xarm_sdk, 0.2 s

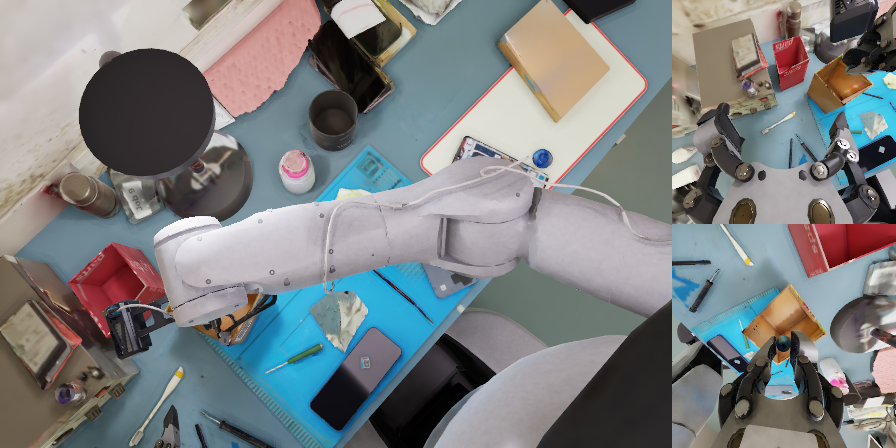R 428 162 169, 8 22 -97, 93 -38 -1, 19. L 360 337 235, 80 -23 -56, -29 -96 -1, 121. Camera 271 45 998, 12 -12 -99, -69 -72 0
right.set_servo_cartesian([428.2, 162.5, 169.1, -179.7, -13.4, 67.9])
right.set_gripper_position(133)
left.set_servo_cartesian([359.7, 337.1, 235.5, -178.7, -56.1, -17.7])
left.set_gripper_position(850)

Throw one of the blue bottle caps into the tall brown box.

right.set_servo_cartesian([425.4, 169.1, 129.0, -179.8, -12.4, 68.0])
right.set_gripper_position(3)
